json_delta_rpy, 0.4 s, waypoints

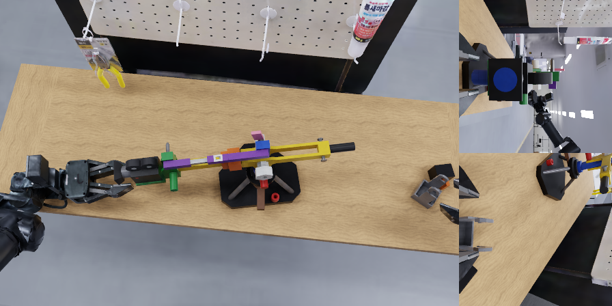R 455 -447 213, 43 76 -49, 87 -49 -1, 59. L 415 243 231, 18 -98 5, -98 -18 -1, 32. Camera 136 -7 1164, 36 4 -93, 11 -99 0

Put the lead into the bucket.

{"right": {"position": {"x": 2.1, "y": -18.1, "z": -13.5}, "rotation": {"roll": -0.2, "pitch": 0.0, "yaw": -2.9}, "grip": 0.57}, "left": {"position": {"x": 0.3, "y": 0.0, "z": 0.1}, "grip": 0.31}}
